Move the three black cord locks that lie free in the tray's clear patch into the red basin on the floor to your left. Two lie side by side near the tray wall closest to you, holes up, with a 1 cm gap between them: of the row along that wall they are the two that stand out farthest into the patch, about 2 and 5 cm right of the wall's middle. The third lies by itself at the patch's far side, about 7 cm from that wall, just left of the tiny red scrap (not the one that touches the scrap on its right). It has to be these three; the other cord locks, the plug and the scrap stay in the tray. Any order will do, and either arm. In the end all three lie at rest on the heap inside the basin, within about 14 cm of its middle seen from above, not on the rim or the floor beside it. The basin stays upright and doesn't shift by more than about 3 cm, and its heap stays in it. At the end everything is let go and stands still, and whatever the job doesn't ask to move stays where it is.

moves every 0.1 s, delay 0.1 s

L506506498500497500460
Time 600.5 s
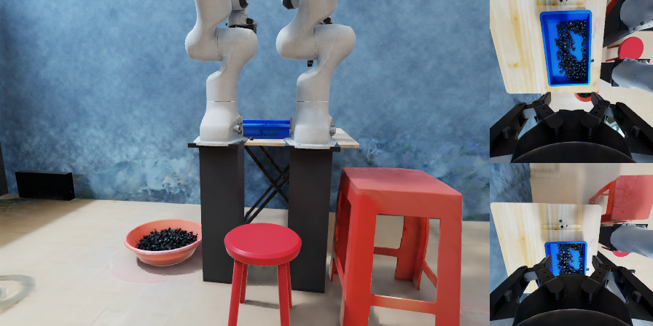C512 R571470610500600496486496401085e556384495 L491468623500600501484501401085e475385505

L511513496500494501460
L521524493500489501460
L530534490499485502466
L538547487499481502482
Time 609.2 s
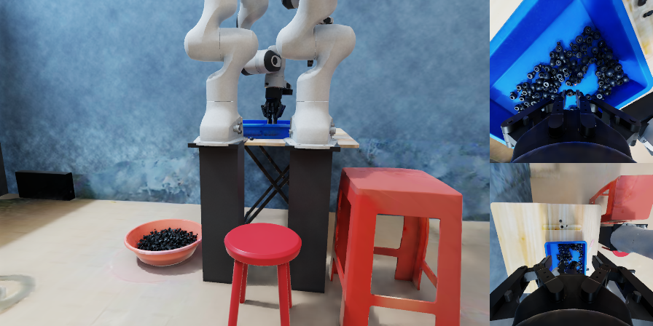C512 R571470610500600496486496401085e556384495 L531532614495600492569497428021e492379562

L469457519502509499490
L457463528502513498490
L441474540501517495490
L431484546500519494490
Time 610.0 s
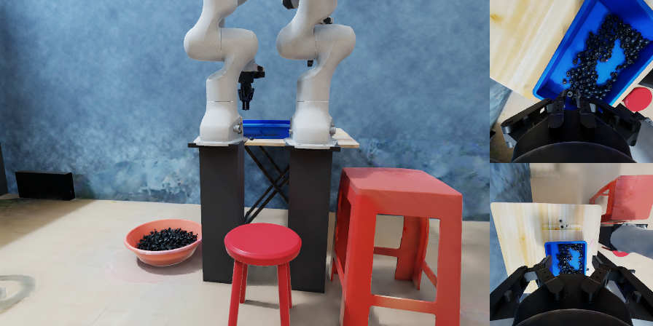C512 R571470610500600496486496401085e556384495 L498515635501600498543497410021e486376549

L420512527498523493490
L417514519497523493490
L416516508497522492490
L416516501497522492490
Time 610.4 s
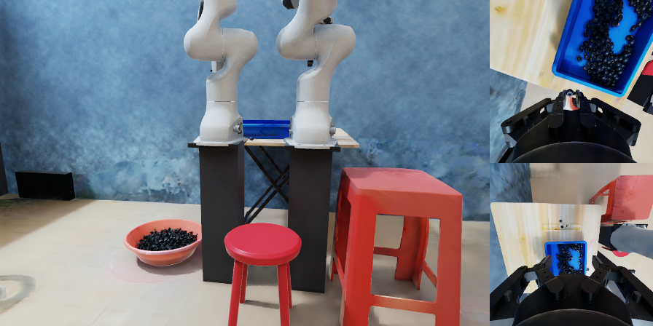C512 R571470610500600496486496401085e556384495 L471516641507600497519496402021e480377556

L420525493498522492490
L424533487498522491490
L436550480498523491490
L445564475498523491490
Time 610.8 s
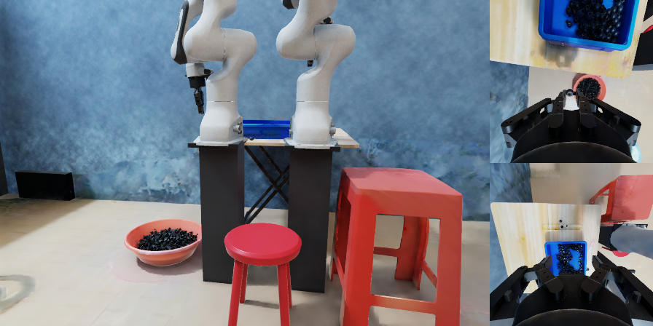C512 R571470610500600496486496401085e556384495 L444522637513599495495496400021e472380564

L459577471498523492490
L468586470499522492490
L478591468499522493490
L485593468499522492490
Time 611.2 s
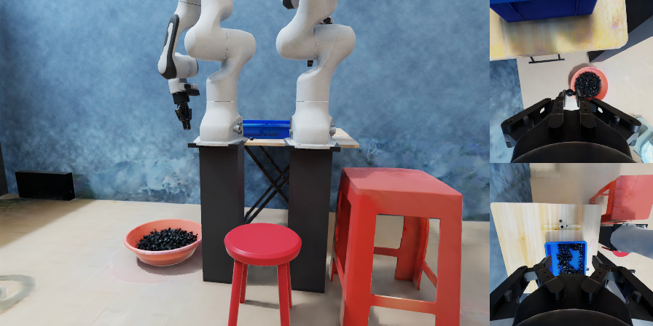C512 R571470610500600496486496401085e556384495 L430541625519598490471496404021e461387577

L491594469499522492490
L494594470500522492490
L495594471501515494490
L495594470501509496490
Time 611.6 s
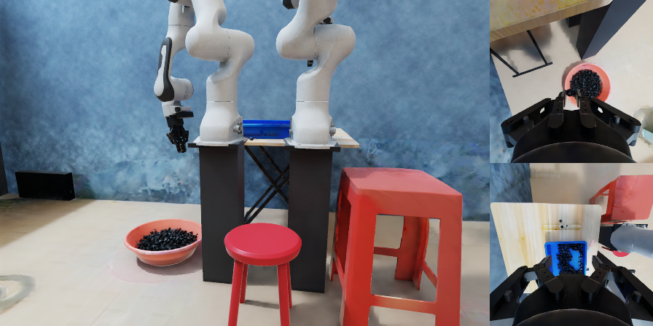C512 R571470610500600496486496401085e556384495 L426567613523596485450498413021e445403590

L494595469501504498490
L494595469
L494596469
L494596469
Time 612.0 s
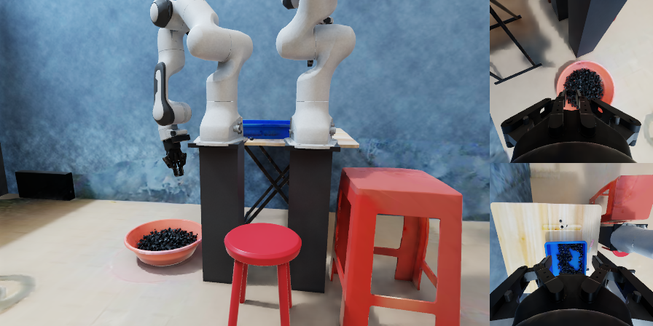C512 R571470610500600496486496401085e556384495 L425592600524596483446499416021e430425596

L493597469
L493598469
L493596471
L492593473
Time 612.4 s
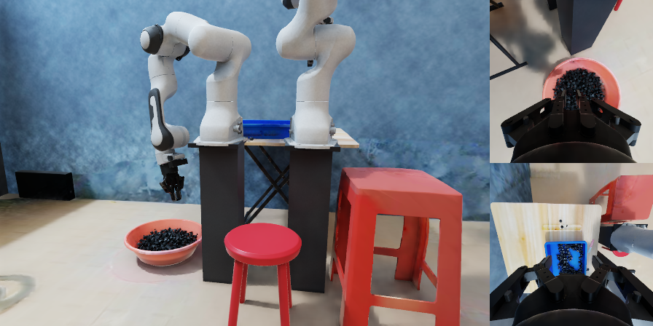C512 R571470610500600496486496401085e556384495 L424618589525595483446499416021e419450594

L491585478
L491578483
L492566491
L493557496
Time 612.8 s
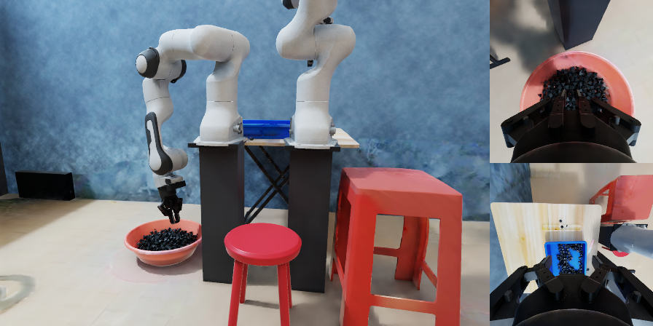C512 R571470610500600496486496401085e556384495 L423640581526595484447500415021e416472588

L494544500
L495534501
L496522501
L496514501
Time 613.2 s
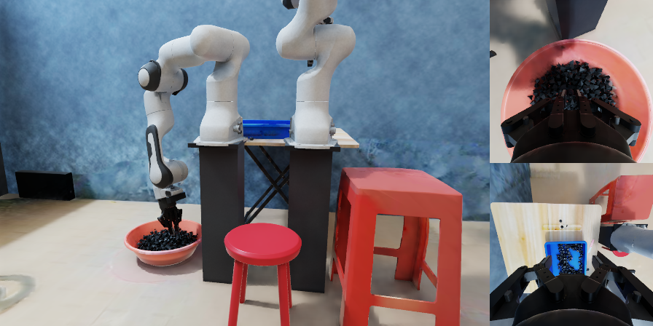C512 R571470610500600496486496401085e556384495 L423652580525596485447500415021e418484586

L497509500
L498506499
L498506499
L499506498
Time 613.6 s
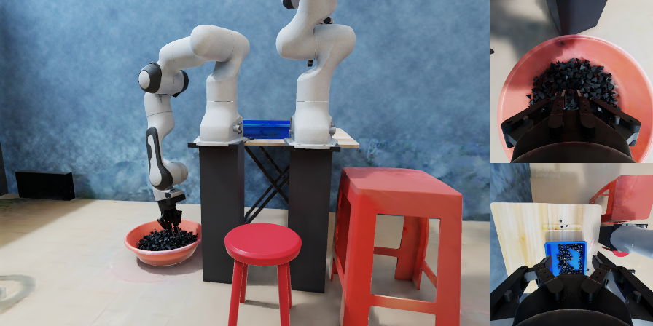C512 R571470610500600496486496401085e556384495 L422653581525596485446501416021e418486585

L499506498
L500505499
L500504499
hold
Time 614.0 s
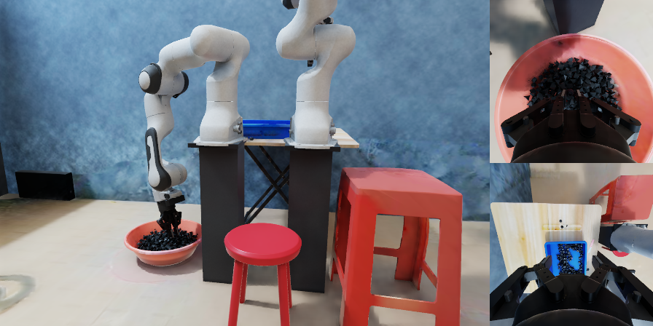C512 R571470610500600496486496401085e556384495 L422654580525596484445501417021e418487585

hold
hold
L500498501
L500498500
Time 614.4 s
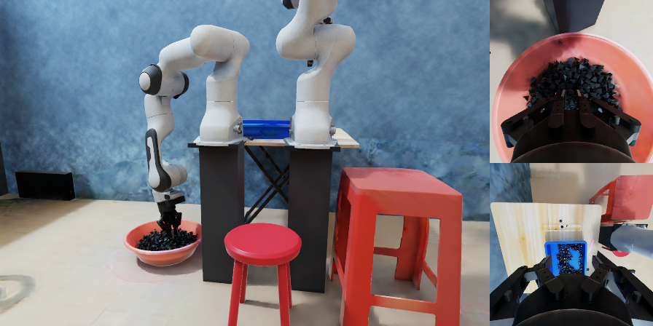C512 R571470610500600496486496401085e556384495 L422655580525596484445501416021e419487585

L500498500
L500498500
L500498500
L500498500
L500498500
L500498500
L500498500
L500498500
L500498500
L500498500
L500498500
L500497500499500499521
L500497500499500499521
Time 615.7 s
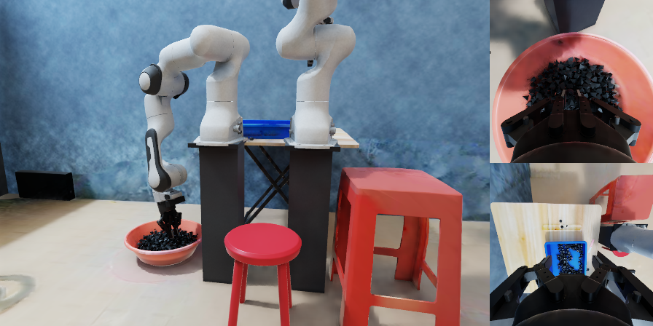C512 R571470610500600496486496401085e556384495 L422655580525596484445500416021e419487585

L500492500500500500521
L500488500500500500513
L502476501
L503466501
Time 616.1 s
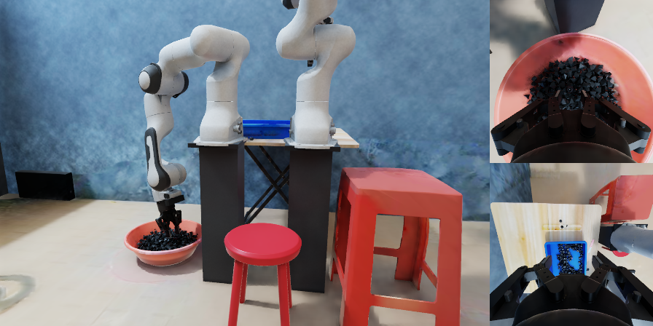C512 R571470610500600496486496401085e556384495 L421654580525595484445501416042e418485585

L504452507
L505441512
L508428521
L511419528
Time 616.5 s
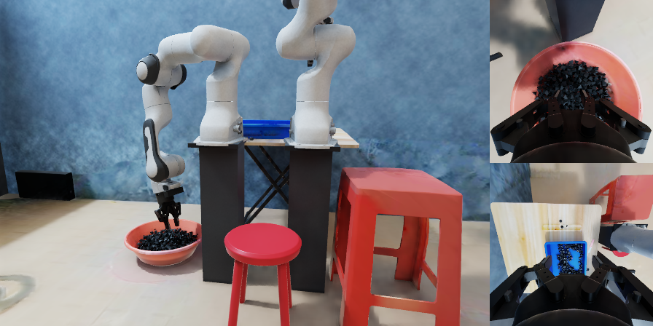C512 R571470610500600496486496401085e556384495 L420643582526595484446500416043e416475588

L514412534
L516407537
L517405537
L517405537
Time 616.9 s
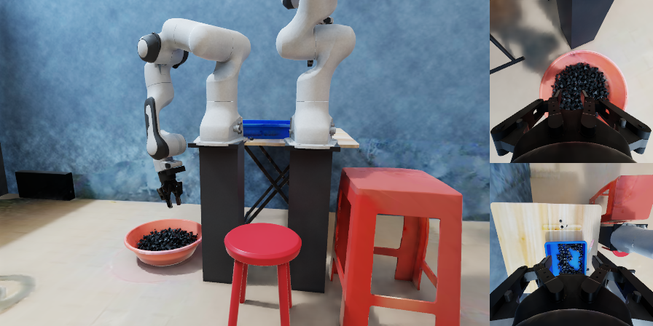C512 R571470610500600496486496401085e556384495 L421620593525596485445501416043e418452593

L516406536
L515407535
L514409535500500500484
L514410536500499500484
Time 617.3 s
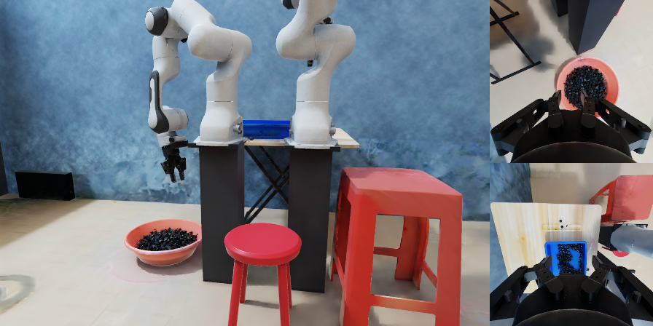C512 R571470610500600496486496401085e556384495 L423593605525595484445500417042e428426594

L514411537500499500485
L515411538
L516412539502501500500
L517413539503503500500
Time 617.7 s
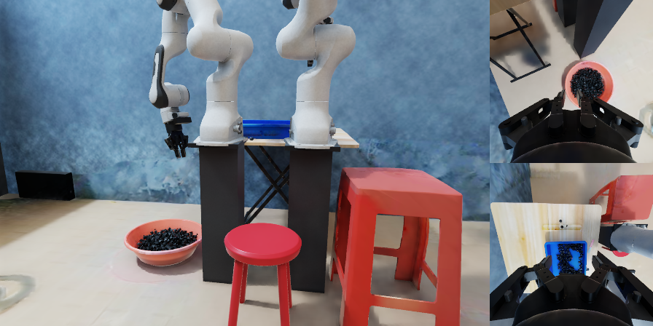C512 R571470610500600496486496401085e556384495 L425567617525595482445499417027e441405589

L523416539504509499500
L528418539505515499500
L538423539505520499500
L546428538506523500500
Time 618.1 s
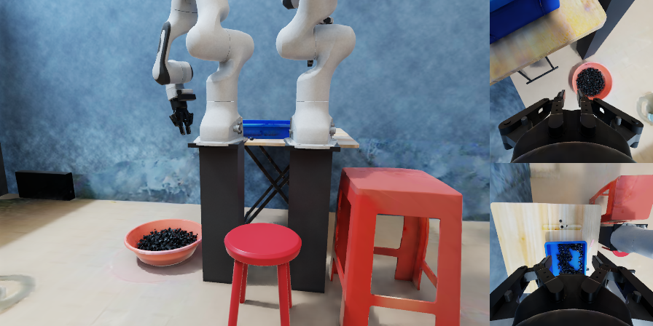C512 R571470610500600496486496401085e556384495 L430541629524595482438501422027e455390579

L559440536506524500500
L569450533506525499500
L580466525506526499500
L587479518506526498500
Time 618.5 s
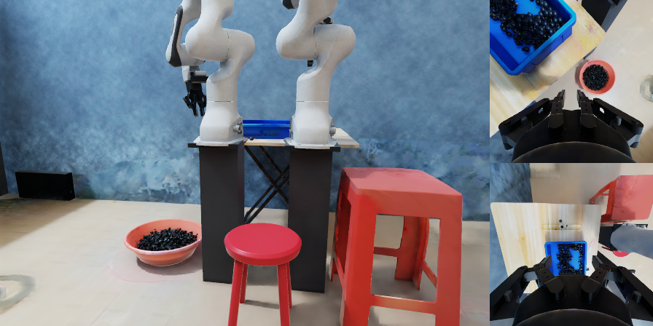C512 R571470610500600496486496401085e556384495 L450521642518597482420504440027e469382570

L592489508506526498500
L594493500506526497500
L593495490507525496500
L592495484508524496500
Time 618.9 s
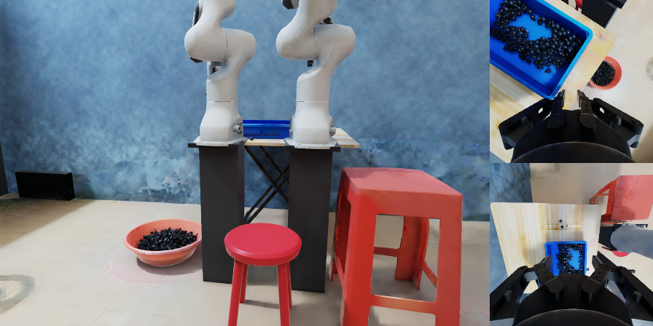C512 R571470610500600496486496401085e556384495 L474518644514597480409505459027e477380567

L588496474508524497500
L586496467509524497500
L583498460509524497500
L580499455508525497500
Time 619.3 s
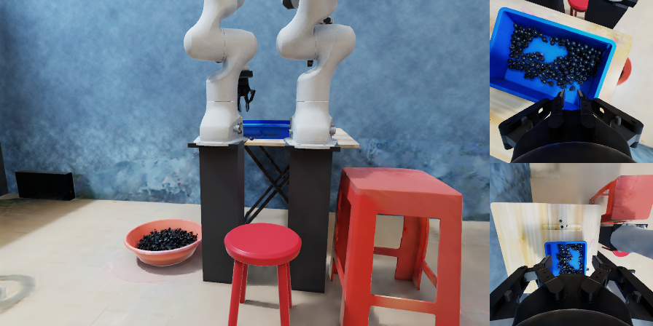C512 R571470610500600496486496401085e556384495 L501518637511598481402507482027e485378561

L570508451508523497500
L562517450508522497500
L541531455506515497500
L524541461504509497500
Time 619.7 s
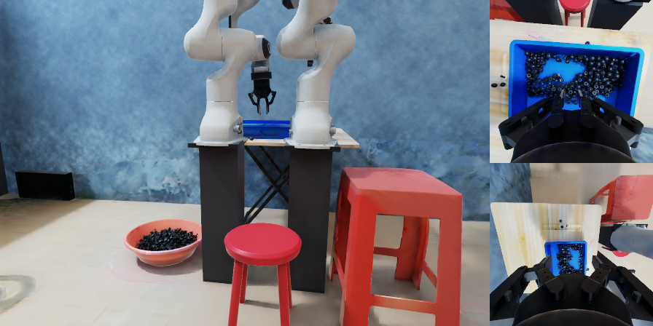C512 R571470610500600496486496401085e556384495 L523520622507599484400508505027e491377553

L510543471502504497500
L505544477501501496500
L507540483500500496500
L509536485500500496500
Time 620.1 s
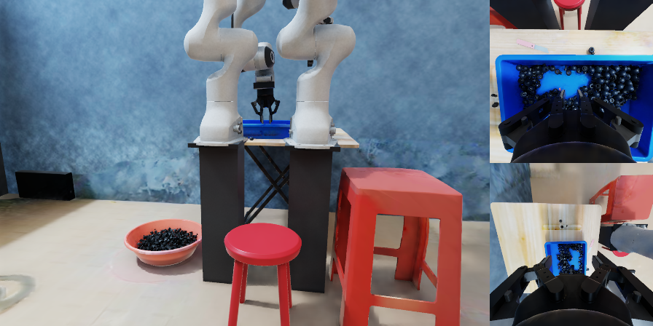C512 R571470610500600496486496401085e556384495 L524531613505599487401507510027e492378557

L511529488500501496500
L510523490500501497500
L509517493
L508513495
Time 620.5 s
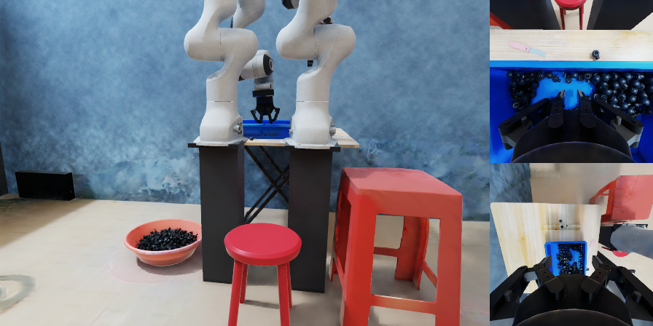C512 R571470610500600496486496401085e556384495 L524539608507599486401509510027e492380565

L508510497
L508508498
L507507500
L507506501
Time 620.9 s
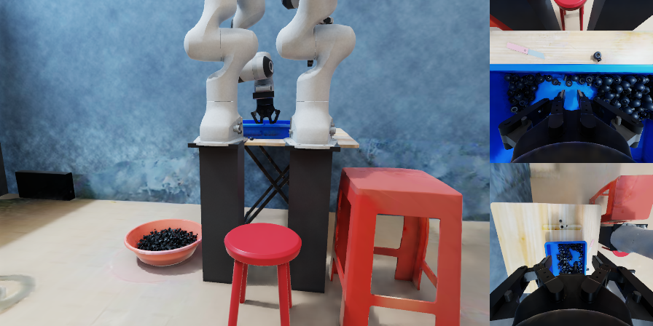C512 R571470610500600496486496401085e556384495 L525540607507599486401509511027e492381568

L507506501
L507506501
L507506501
L506506500
L504504500
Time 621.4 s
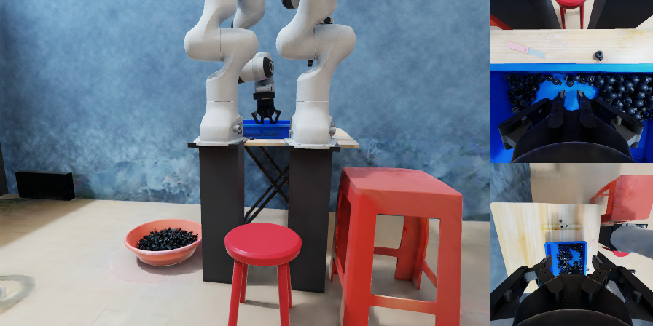C512 R571470610500600496486496401085e556384495 L526541607508599487401509511027e492381569

L502502501
L501500502
L501499503
L501498503
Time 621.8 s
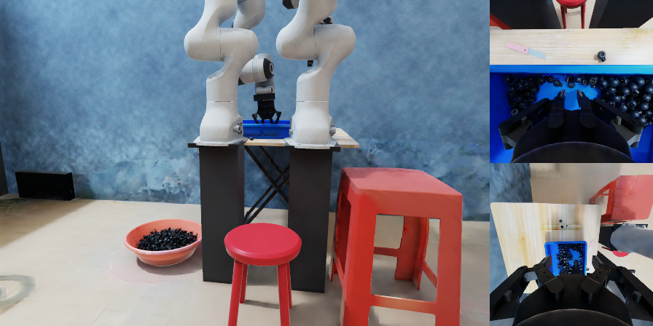C512 R571470610500600496486496401085e556384495 L526542606509599487401510511027e492382571

L501498503
L501498502
hold
hold
hold
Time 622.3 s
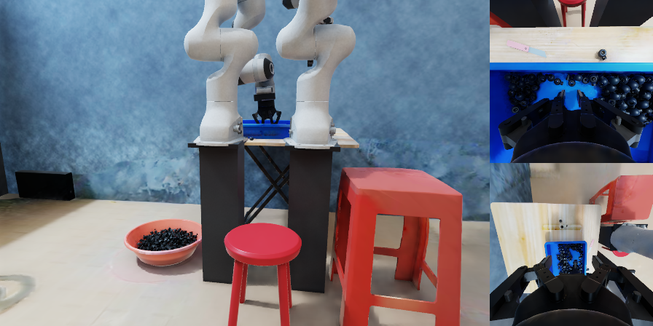C512 R571470610500600496486496401085e556384495 L526542607509599487401510511027e492382571

hold
L499499497
L498499494
L498500491
L497500488
L497501486
L496502485
L495503488
L495503490
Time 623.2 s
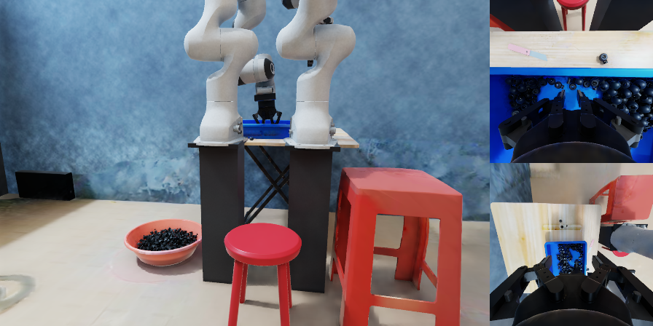C512 R571470610500600496486496401085e556384495 L527542605509599486401510510027e492382570

L496502493
L497502494
L497501495
L498501495
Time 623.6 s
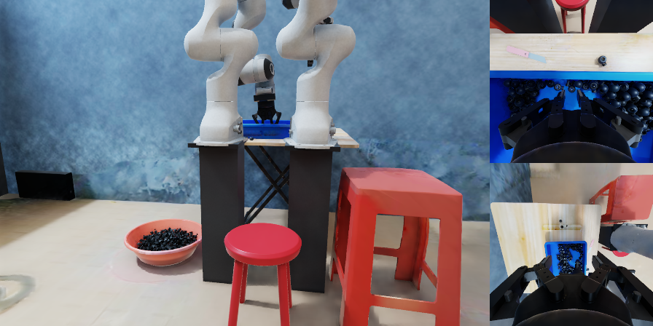C512 R571470610500600496486496401085e556384495 L526543604508599486401510510027e492382570

L498501495
L498501495
L497501495
L497501496
L497501496
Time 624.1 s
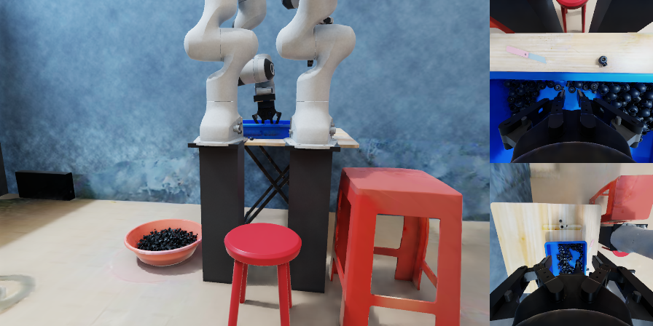C512 R571470610500600496486496401085e556384495 L526543603509599487401510511027e493382570

L497501496
L497501496
L497501496
L497501496
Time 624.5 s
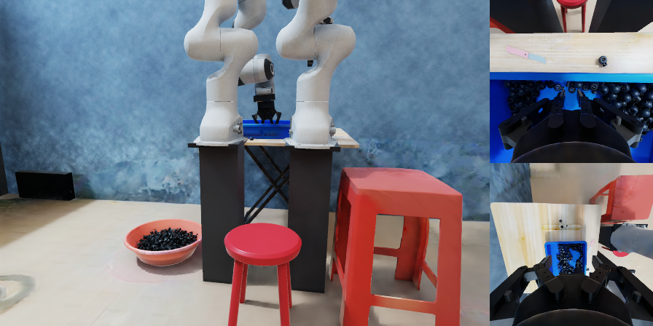C512 R571470610500600496486496401085e556384495 L526543603509599488401511511027e493382570

L497501497
L497501497
L498501498499500500495
L498501499499500500495
L498501498
L496501498
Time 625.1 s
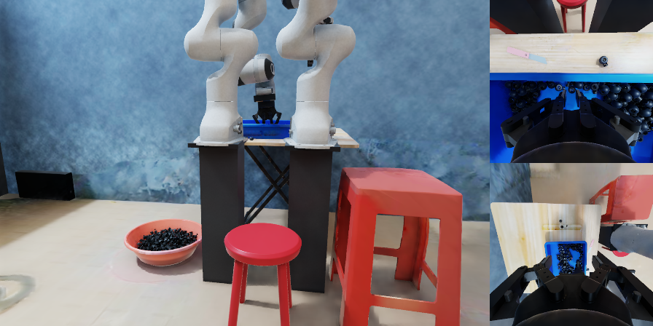C512 R571470610500600496486496401085e556384495 L527543603509599488401511511022e493382570

L496501498
L496501498
L496501498
L496501498
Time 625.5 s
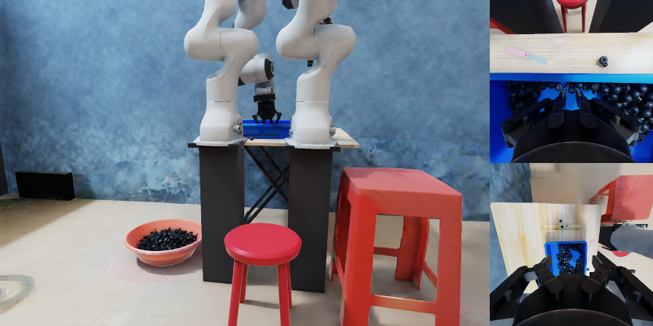C512 R571470610500600496486496401085e556384495 L526543603509599488401511511022e492382570

L496501498
L496501498
L496501498
L496501498
L497500499
L497498501
L496498500
L495499500
L495499499
L496500499
L496501499
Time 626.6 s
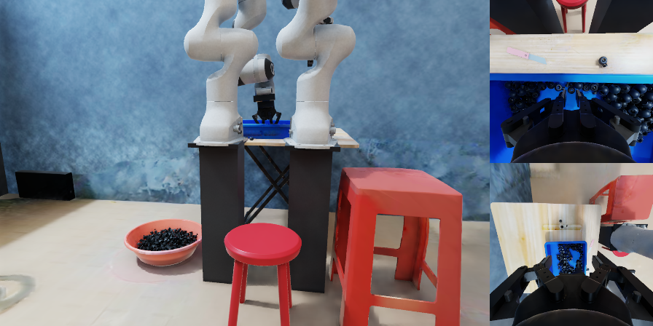C512 R571470610500600496486496401085e556384495 L526543603510599487401511511022e492382570

L496501499
L497501499
L497501499
L497501499
L497501499
L497501499
L497501499
L497501499
L497501499
L497501499499500501478
L497501499499500501478
L497501499499500501480
L497501499499500501484
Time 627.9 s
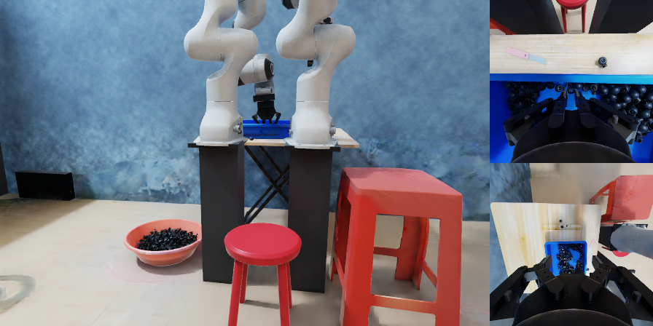C512 R571470610500600496486496401085e556384495 L526543603510599487401511511016e492382570

L497501499499500501484
L497501499499500501484
L497501499
L497501499
L497501499
L497501499
L497501499
L497501499
L497501499
L497501499
L497501499
L497501499
L497501499
L497501499
L498496504
L498491508
L498482515
L499473523
L502464531
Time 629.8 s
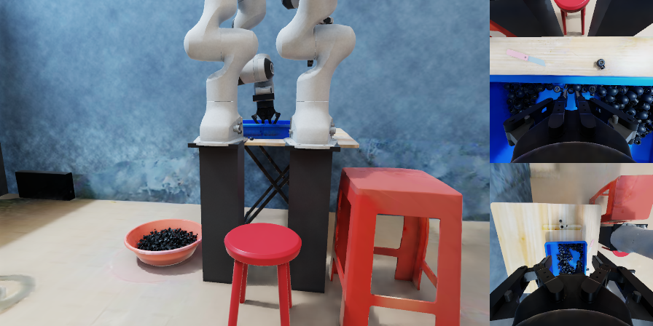C512 R571470610500600496486496401085e556384495 L525541603509598484401510511016e492381567

L504457534
L506451536503499500490
L506448536503498500490
L495447542502494500490
